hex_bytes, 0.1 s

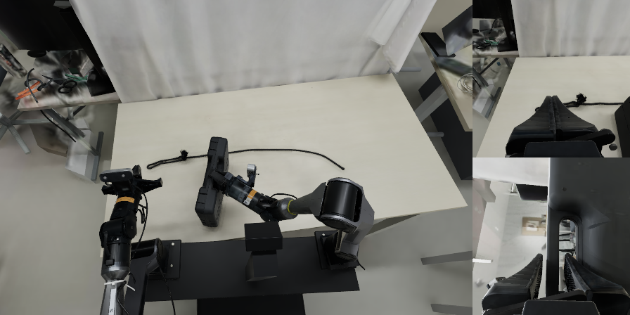R -84 744 316, -84 3 55, 4 100 0, 25. L -312 696 314, -12 42 90, 99 -1 14, 0. Camera 956, -1 89 45, 100 1 0

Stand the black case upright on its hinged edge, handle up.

8027F07FE8118007FEB9D800800800800800800FFF
